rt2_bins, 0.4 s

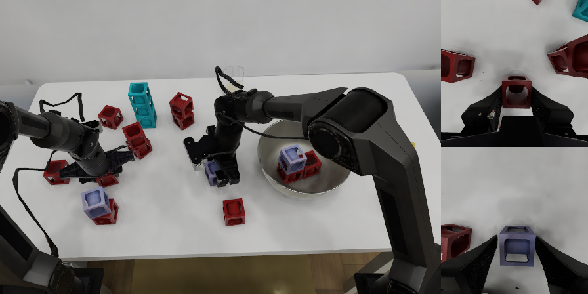R 292 26 25, -9 20 -98, 94 34 -1, 66. L 286 300 25, 23 9 -97, 33 -94 0, 44. Camera -123 0 695, 59 2 -81, 1 -100 -2

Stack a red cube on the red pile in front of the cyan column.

0 129 121 170 130 128 129 81 130 128 158 129 127 127 205
